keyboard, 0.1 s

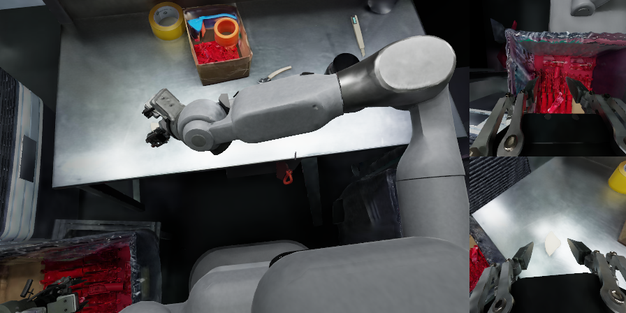R -209 774 330, -51 79 34, 56 1 83, 72. L -422 937 -105, 26 95 16, 16 12 -98, 56. Camera 849, 0 95 30, 100 0 0

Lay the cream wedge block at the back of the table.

R> a1 f11 w3
